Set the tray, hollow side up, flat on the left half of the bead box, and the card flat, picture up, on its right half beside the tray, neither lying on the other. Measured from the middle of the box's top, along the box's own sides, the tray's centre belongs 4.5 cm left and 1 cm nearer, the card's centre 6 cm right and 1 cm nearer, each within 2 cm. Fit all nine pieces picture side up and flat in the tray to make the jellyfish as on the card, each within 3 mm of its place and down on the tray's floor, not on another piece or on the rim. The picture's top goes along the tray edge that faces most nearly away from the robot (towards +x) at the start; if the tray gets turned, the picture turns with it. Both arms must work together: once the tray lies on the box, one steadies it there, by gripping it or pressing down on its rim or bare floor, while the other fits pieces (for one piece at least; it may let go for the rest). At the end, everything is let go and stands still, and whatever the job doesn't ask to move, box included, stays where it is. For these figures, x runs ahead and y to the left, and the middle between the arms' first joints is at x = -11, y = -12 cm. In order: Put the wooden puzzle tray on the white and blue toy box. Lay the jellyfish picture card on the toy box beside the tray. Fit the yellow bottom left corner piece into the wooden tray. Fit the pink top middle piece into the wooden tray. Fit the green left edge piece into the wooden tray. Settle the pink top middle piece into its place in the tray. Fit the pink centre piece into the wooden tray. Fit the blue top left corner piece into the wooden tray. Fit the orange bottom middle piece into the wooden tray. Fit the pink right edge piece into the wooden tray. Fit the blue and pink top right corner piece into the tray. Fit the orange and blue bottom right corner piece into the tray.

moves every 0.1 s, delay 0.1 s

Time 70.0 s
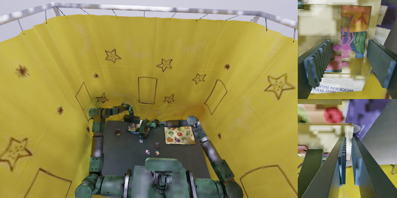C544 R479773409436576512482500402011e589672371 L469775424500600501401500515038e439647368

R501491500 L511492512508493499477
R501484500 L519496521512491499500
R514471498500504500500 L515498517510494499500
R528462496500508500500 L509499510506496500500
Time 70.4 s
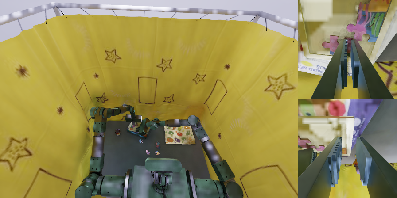C544 R481769409437576512480499402018e590666369 L474773430501599514400501505005e443644366

R544457497501515500500 L505500505503498500500
R556459496501522499500 L501500502
R563466498502524499500
R567473500502524499500
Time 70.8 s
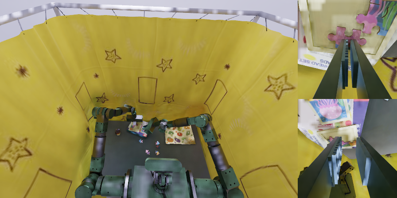C544 R498754407441577525459498409018e591640356 L476773432501598518400501502004e446644365

R569477502502524499500
R569481500501524499500
R570482500501524499500
R569482500501525500500
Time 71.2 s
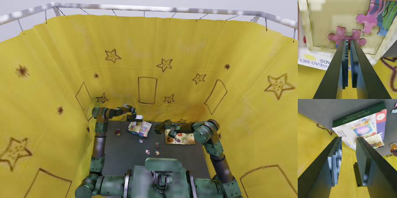C544 R531744406457577547425500433018e581619327 L476773432501598518400501502004e446644365

R569482500501525500500
R569482500501524499500
R569482500500524500500
R569482499500524500500e501492476
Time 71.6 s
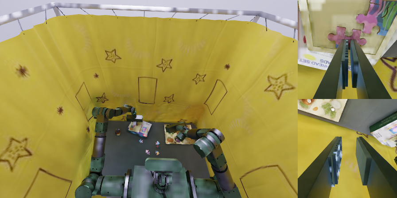C544 R558738405475576560408500462018e577614313 L476773432501598518400501502004e446644365

R562484499501522500500
R554486499501520500500
R537490499500513499500
R521494500500507500500
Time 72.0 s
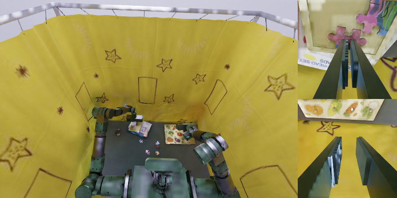C544 R587731404498576565400500497018e575612304 L476773432501598518400501502004e446644365

R510498500500503500500
R502500500
hold
hold
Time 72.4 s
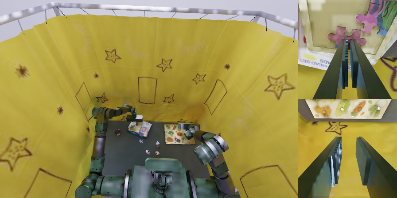C544 R591730404501576564400501501018e575611303 L476773432501598518400501502004e446644365

L501500500
L501501501499499500500
hold
L500502501
L500503500
L500503500
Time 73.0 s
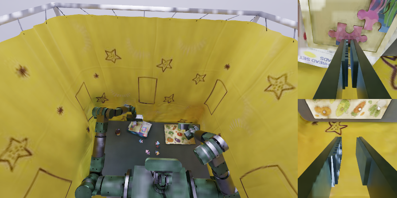C544 R591730404501576564400501501018e575611303 L476773433501598518400501501004e446644365

L500503500
L500503500
L500503500
hold
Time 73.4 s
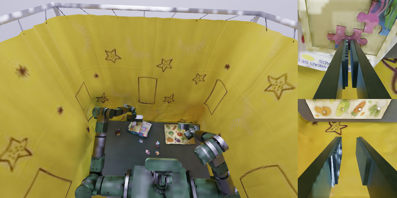C544 R591730404501576564400501501018e575611303 L476774432501599517400501501004e446645366

L500501500
L500502500
L501502500
L500502500
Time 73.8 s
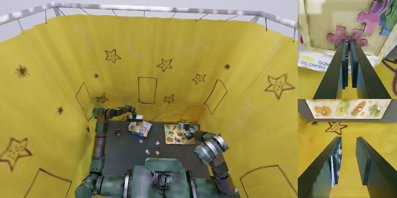C544 R591730404501576564400501501018e575611303 L476775432501599517400501501004e446645366

L500503500
L500502500
L500500500
hold
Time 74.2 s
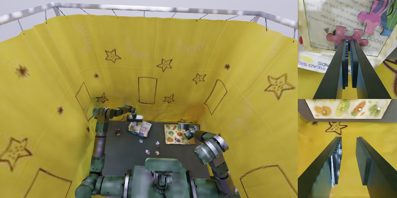C544 R591730404501576564400501501018e575611303 L476775432501599517400501501004e446645366

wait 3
L500498500
L500496500
L500494500
L500493500
L500493501
L500496500
hold
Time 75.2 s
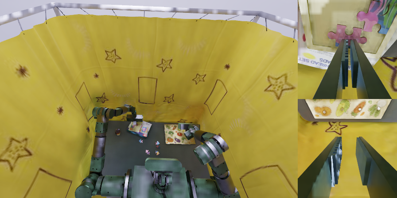C544 R591730404501576564400501501018e575611303 L476773432501599517400501501004e446644366

hold
hold
hold
L500499501500501500538
L500499500500501500538
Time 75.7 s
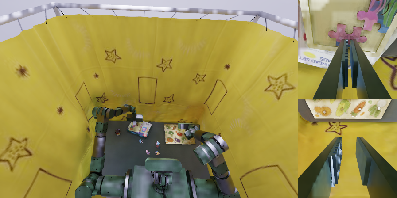C544 R591730404501576564400501501018e575611303 L476773432501599517400501501012e446644365

L500500500500500501521
hold
hold
hold
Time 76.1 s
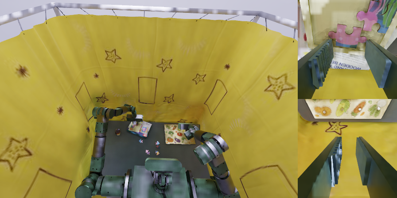C544 R591730404501576564400501501018e575611303 L476772432501599517400500502041e446644365

hold
L501500500500500500465
L501500499500500500465
L500500499500500500482
hold
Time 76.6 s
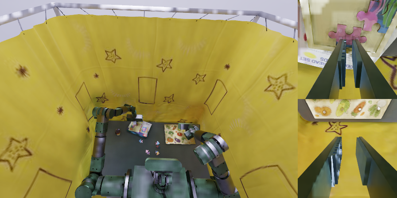C544 R591730404501576564400501501018e575611303 L476772432501599517400500502007e446644365

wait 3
L500501500
L501502500
L501502500
L501502500
hold
L500502500
L500503500
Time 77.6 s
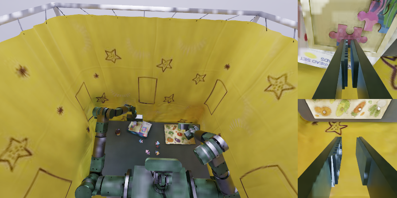C544 R591730404501576564400501501018e575611303 L476773432500599517400500502004e447644365

L500503500
L500502500
L500503500
L500502500
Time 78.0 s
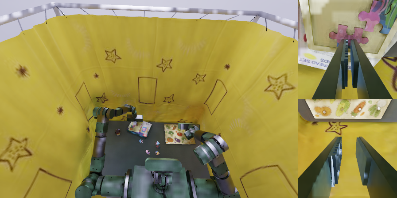C544 R591730404501576564400501501018e575611303 L476773432501599517400500502004e447645366

L500502500
L500503500
L500502500
L500502500
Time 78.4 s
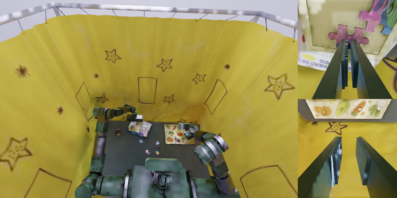C544 R591730404501576564400501501018e575611303 L476774432501599517400500502004e447645366

L500503500
L500502500
L500502500
L500503499
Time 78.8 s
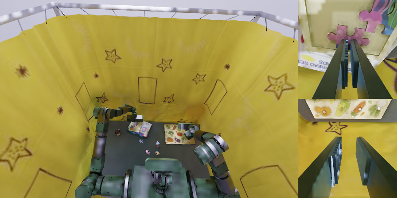C544 R591730404501576564400501501018e575611303 L476775433501599517400500501004e447646366

L500502499
hold
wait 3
L500500502
L500500503
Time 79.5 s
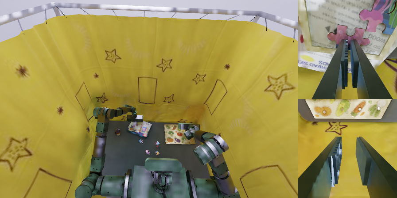C544 R591730404501576564400501501018e575611303 L476775433501599517400500501004e447646366

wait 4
L500499500
L500498500
L500496500
L500494500
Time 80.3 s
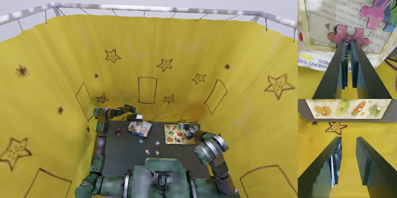C544 R591730404501576564400501501018e575611303 L476775433501599517400500501004e447646366

L500493500
L500493500
L500495501
L500498501
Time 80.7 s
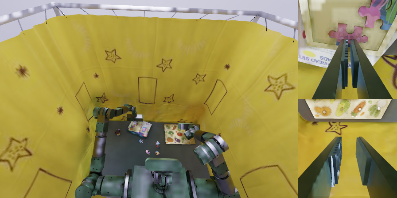C544 R591730404501576564400501501018e575611303 L476773433500598517400500501004e447645366

hold
hold
L501499500501500500538
L500499500500500500538
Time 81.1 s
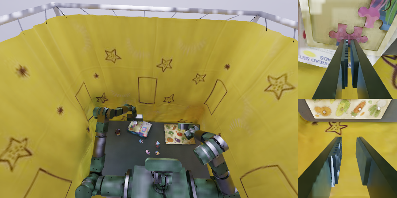C544 R591730404501576564400501501018e575611303 L476773433500599517400500501004e447645366

L500500500500500500521
hold
hold
hold
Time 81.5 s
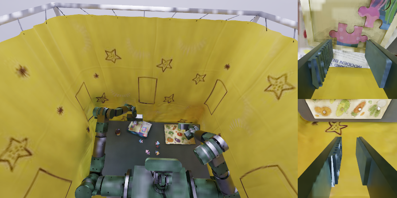C544 R591730404501576564400501501018e575611303 L476772433500598517400500501042e447644365

hold
L502494500
L504488500500499500500
L515484490499495500500
L525483479498491500500
L526491462497489500500
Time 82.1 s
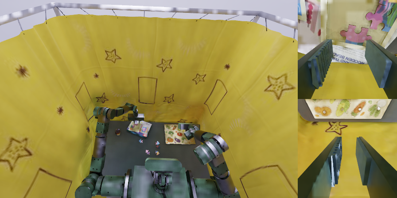C544 R591730404501576564400501501018e575611303 L481767430500599516400501496042e451641362

L524499449497488499500
L524502446497488499500
L523502446497487500500
L523502446497487500500
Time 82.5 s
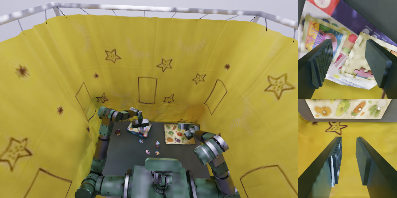C544 R591730404501576564400501501018e575611303 L491767408498599511403501476042e462633352

L523502446497488499500
L523502446497488499500
L523502446497488499500
L523503446498488499500
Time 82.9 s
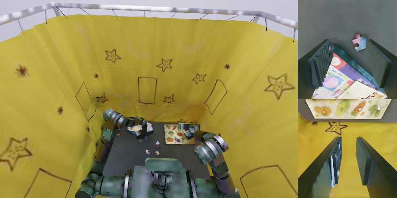C544 R591730404501576564400501501018e575611303 L501768384498600505409500458042e472628341

L523503446498487499500e513493479
L518514458498489499500e509502494
L513524469498491499500
L506522483498493499500
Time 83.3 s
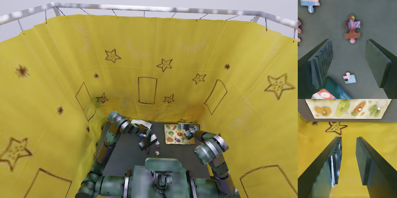C544 R591730404501576564400501501018e575611303 L510772364500600502419501442042e478627334

L501517496499496499500
L500512500
L500508499e496506511
L500504499e495503508
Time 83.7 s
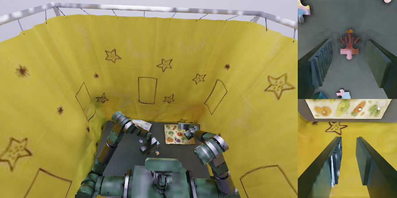C544 R591730404501576564400501501018e575611303 L511779361500600500422500438042e481631336

hold
hold
hold
L500502500
L500504500
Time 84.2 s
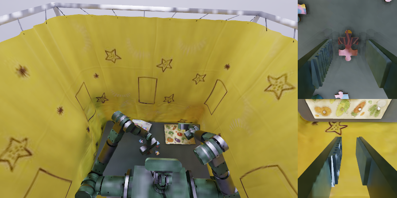C544 R591730404501576564400501501018e575611303 L511780360500600500422500437042e480632339

L500508499
L500511499500501501500
L500509499e498508511
L500506500e494506512
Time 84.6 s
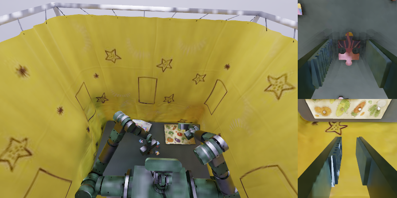C544 R591730404501576564400501501018e575611303 L511783360499600500422500438042e481634340

L500503500
hold
hold
hold
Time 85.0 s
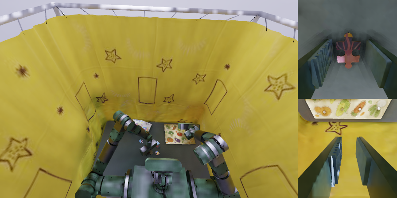C544 R591730404501576564400501501018e575611303 L511785360499600500421499438042e480636343

L500501500
hold
hold
Le496501504
Le496501504
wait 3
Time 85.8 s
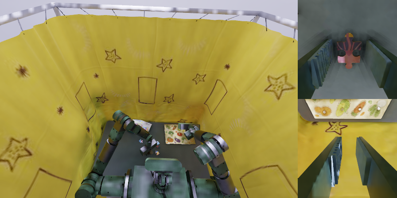C544 R591730404501576564400501501018e575611303 L511785360499600500422500438042e479636343

hold
L500500500499500500480
L500500500499500500480
L500501500500500500493
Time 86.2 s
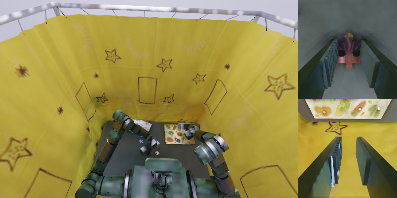C544 R591730404501576564400501501018e575611303 L511785360499600500422499438028e479636344

L500500500500500500495
L500493500500501500495e490496504
L500486500500502500495e486492502
L497472506500507500505
L495459512500512500500
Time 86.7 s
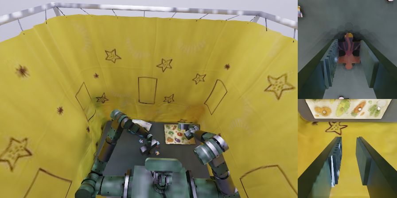C544 R591730404501576564400501501018e575611303 L510781360499600499420499441028e474634345

L486469533500516499500
L476483551500518499500
L473492556500518499500
L472497556500518499500
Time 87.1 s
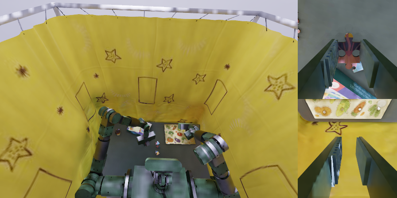C544 R591730404501576564400501501018e575611303 L504769377500600500407500463028e459631350

L471499556499518500500
L472499556499518500500
L472499556500517500500
L471499556500517500500
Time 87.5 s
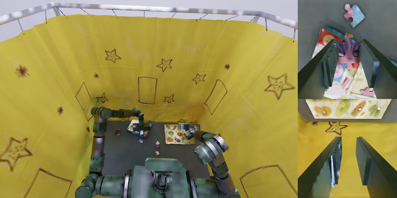C544 R591730404501576564400501501018e575611303 L492767402500600500400500492028e443640362

L472504547499516499500
L472509537499514499500
L479512520499509500500e489515509
L486513505500505500500e496507504
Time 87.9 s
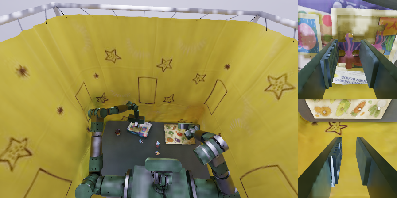C544 R591730404501576564400501501018e575611303 L480769421500600500401500515028e433650370

L492509500
L495506500
L496505500
L496504500
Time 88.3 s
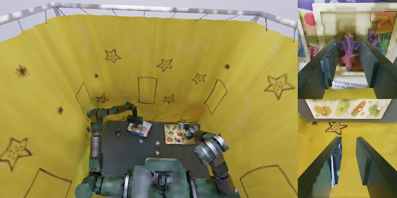C544 R591730404501576564400501501018e575611303 L478772422501600500402500518028e431651371

L498502500
hold
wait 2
L497503499
L494505498
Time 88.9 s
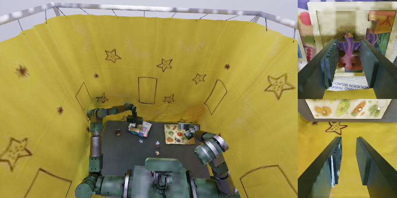C544 R591730404501576564400501501018e575611303 L477773422501600500402500518028e431652371

L494505499
L496504500
L498503500
hold
